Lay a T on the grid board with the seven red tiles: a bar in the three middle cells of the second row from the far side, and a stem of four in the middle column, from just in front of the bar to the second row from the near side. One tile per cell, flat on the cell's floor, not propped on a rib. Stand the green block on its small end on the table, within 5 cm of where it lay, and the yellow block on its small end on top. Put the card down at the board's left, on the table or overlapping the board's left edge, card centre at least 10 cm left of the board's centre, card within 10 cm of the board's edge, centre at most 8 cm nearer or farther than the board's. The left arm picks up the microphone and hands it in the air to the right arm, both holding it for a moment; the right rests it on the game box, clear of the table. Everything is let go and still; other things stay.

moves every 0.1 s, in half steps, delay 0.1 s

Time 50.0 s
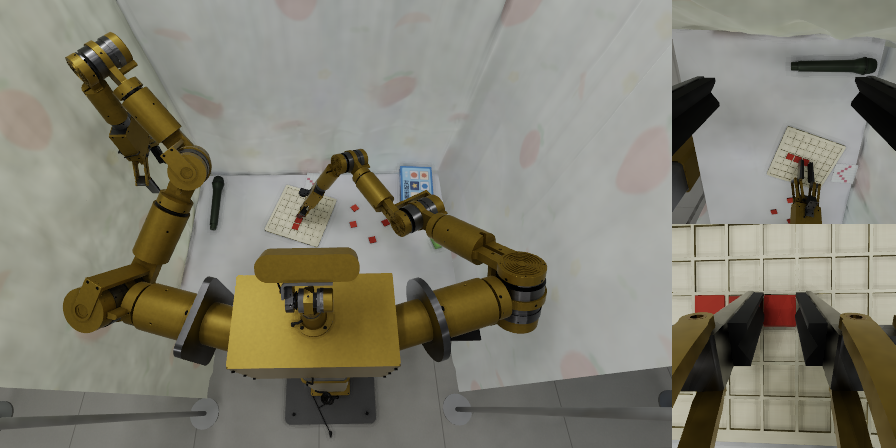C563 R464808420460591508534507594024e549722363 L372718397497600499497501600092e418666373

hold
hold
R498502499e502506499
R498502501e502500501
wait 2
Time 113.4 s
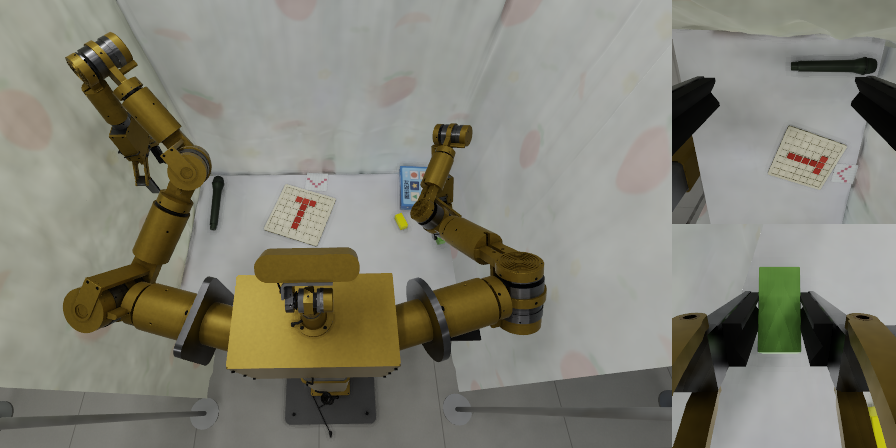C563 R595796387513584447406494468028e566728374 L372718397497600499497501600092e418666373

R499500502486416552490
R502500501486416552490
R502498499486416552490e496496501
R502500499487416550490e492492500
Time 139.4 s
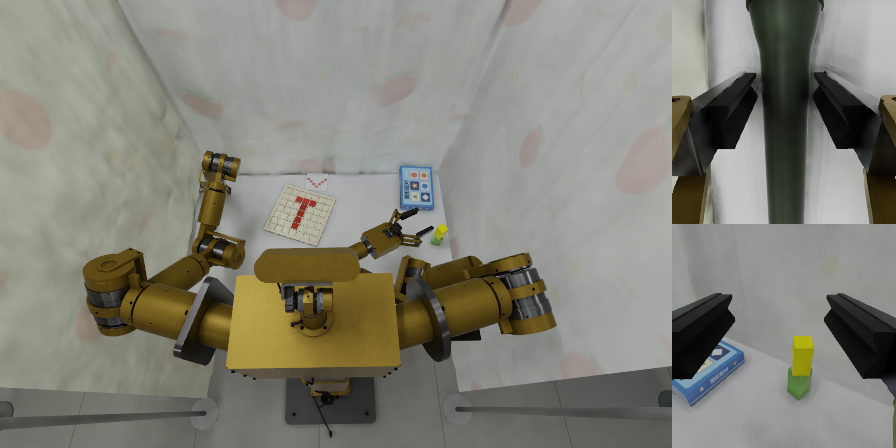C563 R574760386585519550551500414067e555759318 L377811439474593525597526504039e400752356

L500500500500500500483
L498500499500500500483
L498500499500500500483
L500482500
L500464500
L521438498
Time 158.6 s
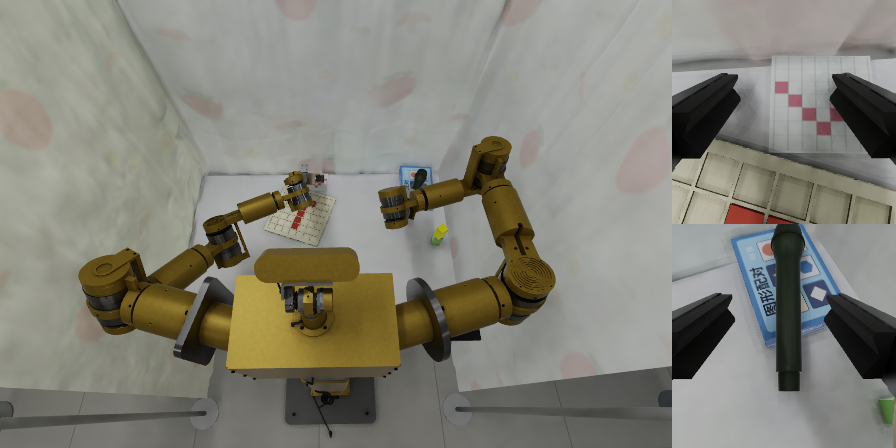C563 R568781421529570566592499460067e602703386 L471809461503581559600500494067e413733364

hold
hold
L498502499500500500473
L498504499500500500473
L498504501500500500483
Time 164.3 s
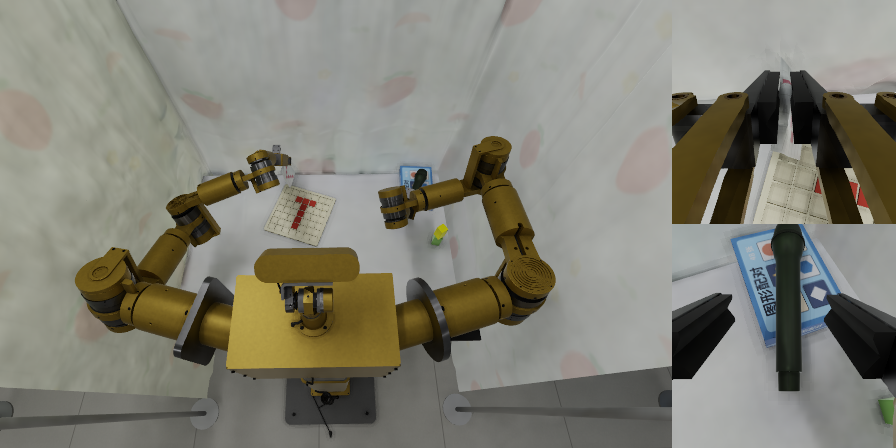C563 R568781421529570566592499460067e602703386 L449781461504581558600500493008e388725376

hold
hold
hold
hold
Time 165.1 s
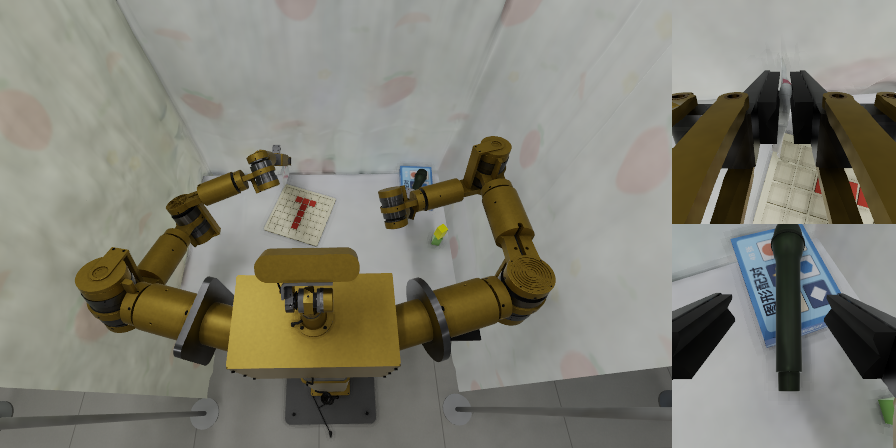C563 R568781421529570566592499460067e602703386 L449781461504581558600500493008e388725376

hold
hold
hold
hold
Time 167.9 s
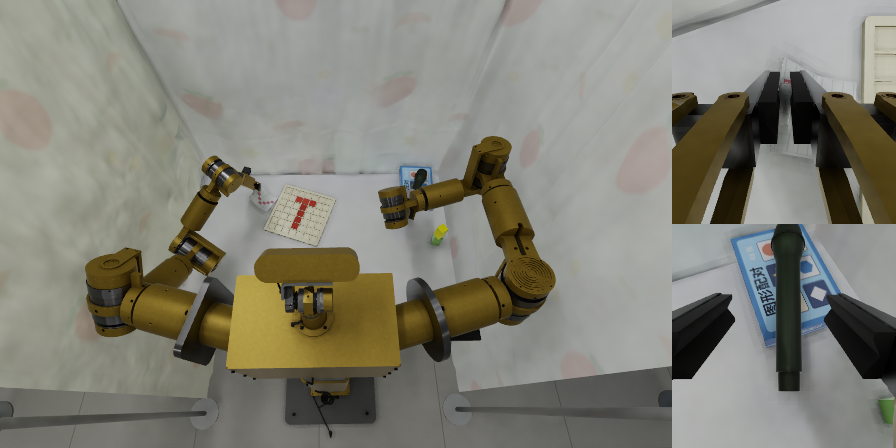C563 R568781421529570566592499460067e602703386 L418801441511592538595502468007e381753358

L447542455489502501494e495528467
L469526472494500500494e498516480
L491512489e500506492
L499504498
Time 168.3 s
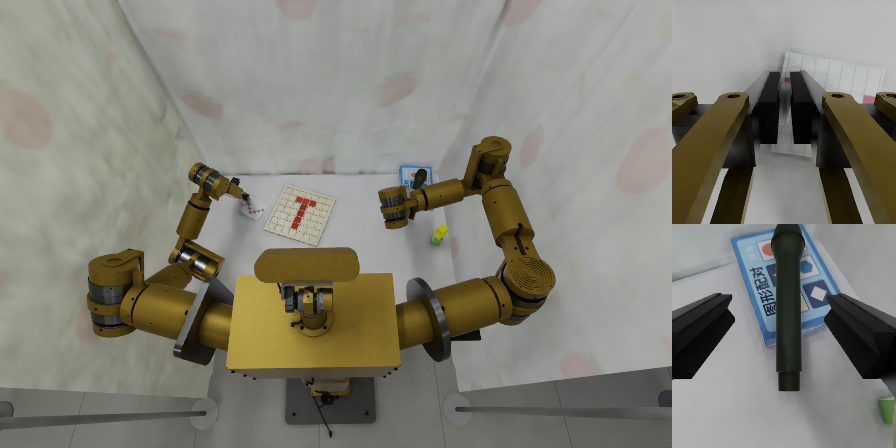C563 R568781421529570566592499460067e602703386 L408808433511594533594501467007e380759352

hold
hold
hold
L501500498500500500530
L501500498500500500530
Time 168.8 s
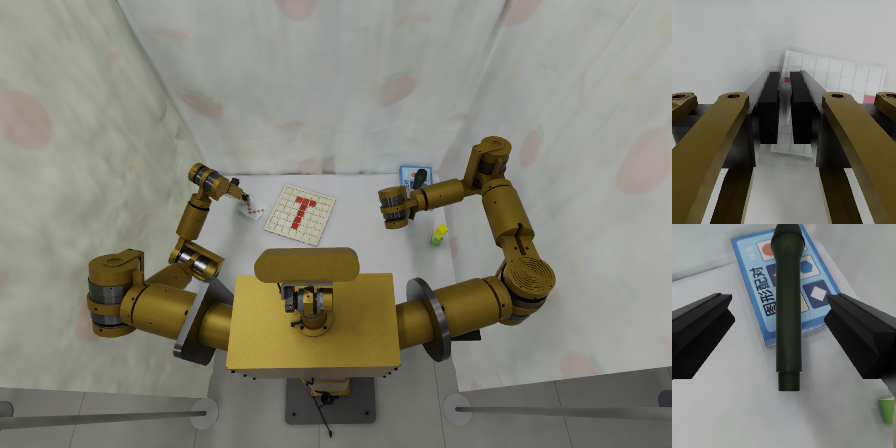C563 R568781421529570566592499460067e602703386 L408808433511594533594501467010e380759352

L502500501500500500523
L500500500500500500505
hold
hold
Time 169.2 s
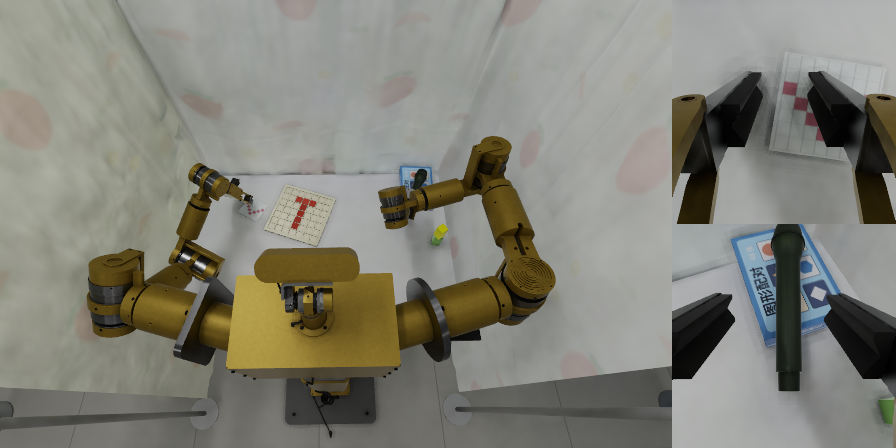C563 R568781421529570566592499460067e602703386 L408808433511594533594501467035e380759352

hold
L500484500
L500468500
L510438495
L520414487
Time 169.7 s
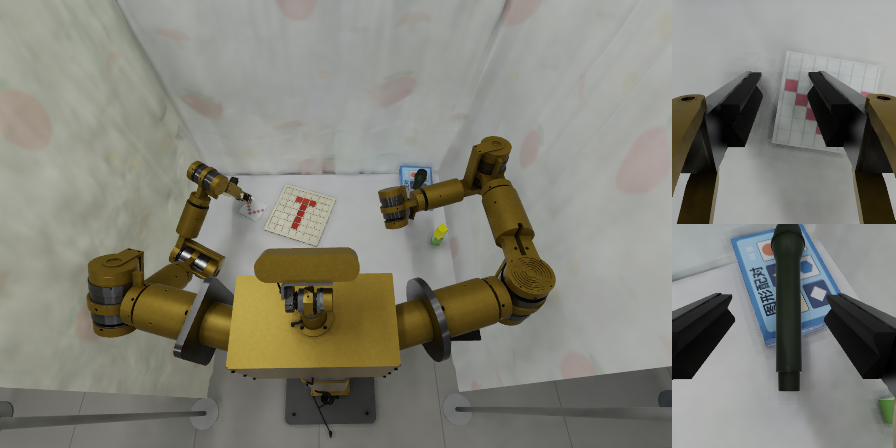C563 R568781421529570566592499460067e602703386 L407804432510594532594501467035e381757354

L533406487
L541408483
L530444492
L511482503
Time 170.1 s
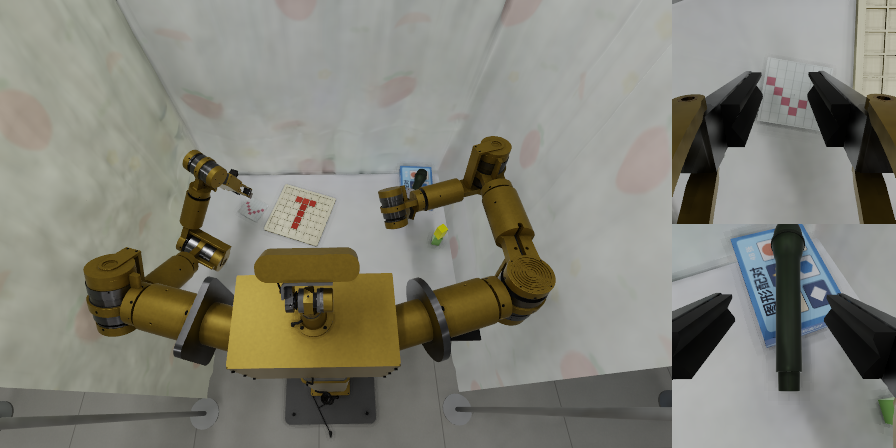C563 R568781421529570566592499460067e602703386 L413787428510594532595501467035e387751360

hold
hold
hold
hold
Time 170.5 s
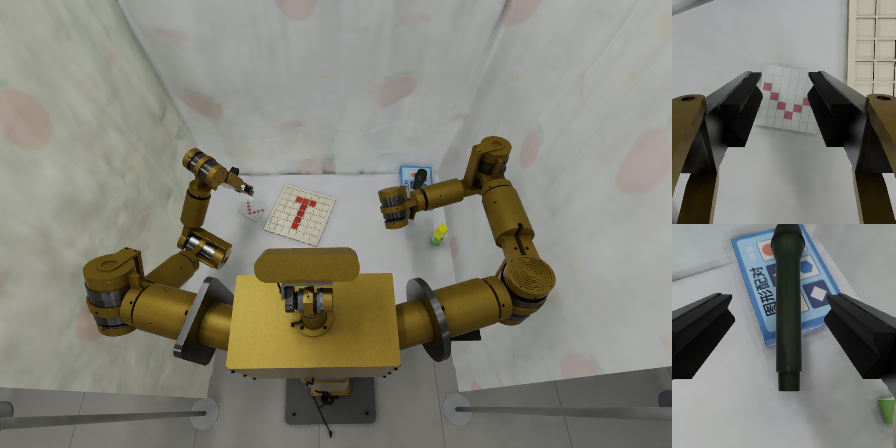C563 R568781421529570566592499460067e602703386 L414785429511594533594501467035e388750361

hold
hold
hold
hold
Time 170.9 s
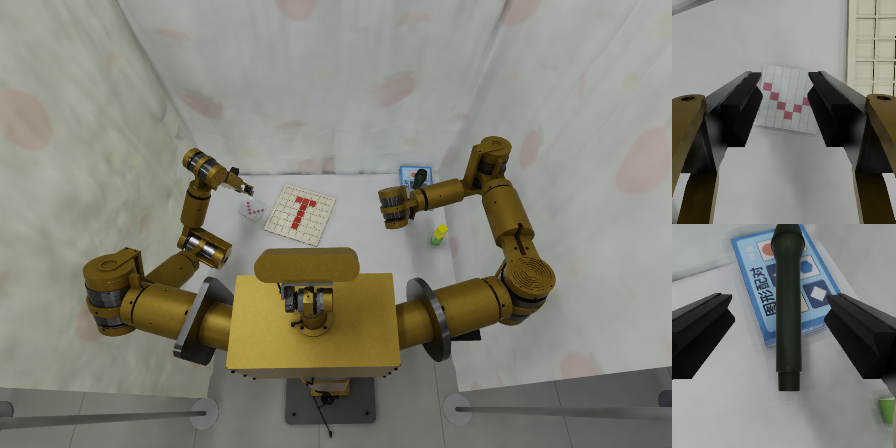C563 R568781421529570566592499460067e602703386 L414785429511594533594501467035e388750361

hold
hold
hold
hold
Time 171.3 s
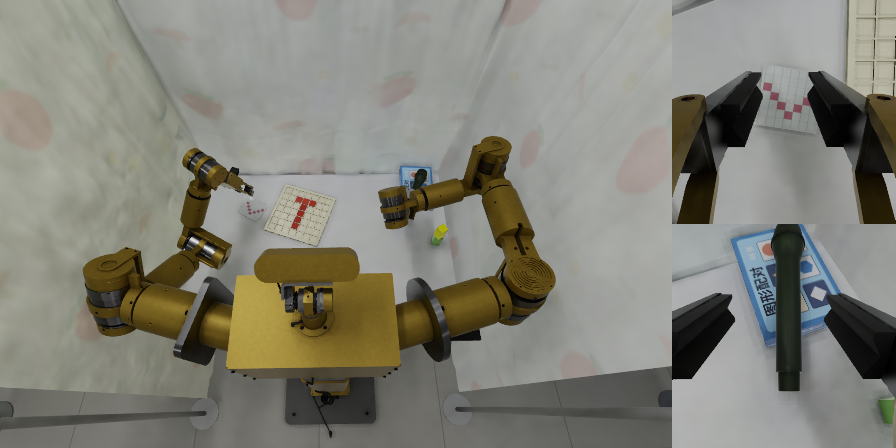C563 R568781421529570566592499460067e602703386 L414785429511594533594501467035e388750361

done
